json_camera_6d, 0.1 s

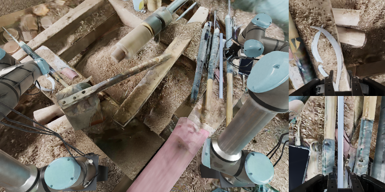R 507 -223 1058, -6 37 93, -98 -18 0, 25. L -679 -111 1026, -14 22 97, -79 56 -24, 36. Camera 968, -2 -42 -91
{"right": {"position": [0.507, -0.223, 1.058], "rotation": [-0.167, 0.913, -0.373, -0.984, -0.179, 0.002], "gripper": 0.025}, "left": {"position": [-0.679, -0.111, 1.026], "rotation": [0.594, 0.798, -0.098, -0.792, 0.560, -0.243], "gripper": 0.036}}

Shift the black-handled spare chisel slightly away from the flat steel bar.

{"right": {"position": [0.495, -0.221, 1.057], "rotation": [-0.173, 0.910, -0.377, -0.983, -0.181, 0.014], "gripper": 0.054}, "left": {"position": [-0.679, -0.111, 1.026], "rotation": [0.595, 0.798, -0.097, -0.791, 0.561, -0.243], "gripper": 0.035}}
